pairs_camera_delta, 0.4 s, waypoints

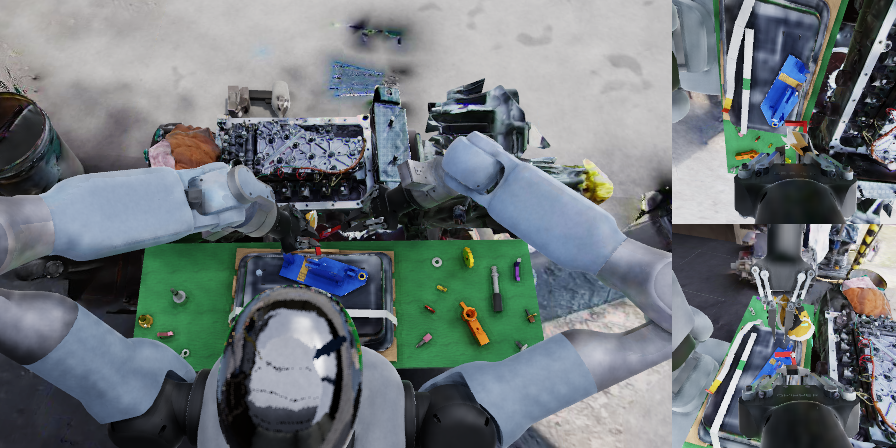R 23 5 1028, -68 35 65, -18 -93 31, 17. L -38 35 1020, 48 26 84, -17 -91 38, 16. Camera 1726, 1 -38 -92

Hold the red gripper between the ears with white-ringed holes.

R: position x=-14 y=+23 z=-12 rotation rx=-4.0 ry=-2.0 rz=+1.0 grip=-17 | L: position x=+0 y=+0 z=+0 grip=+1
